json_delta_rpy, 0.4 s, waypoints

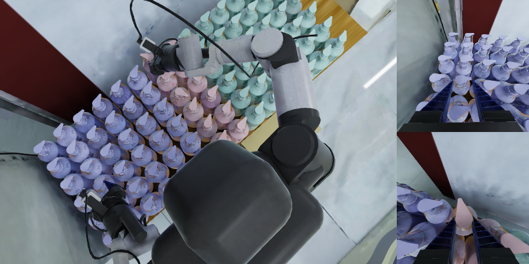R 579 -203 201, 66 24 -71, 35 -93 2, 33. L 330 240 260, 80 7 -59, 9 -100 0, 50. Camera 119 -17 1230, 12 -12 -99, -69 -72 0

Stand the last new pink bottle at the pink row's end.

{"right": {"position": {"x": -3.9, "y": 2.0, "z": -12.4}, "rotation": {"roll": 0.1, "pitch": 0.4, "yaw": 0.1}, "grip": 0.00}, "left": {"position": {"x": 0.0, "y": 0.2, "z": -0.1}, "grip": 0.49}}
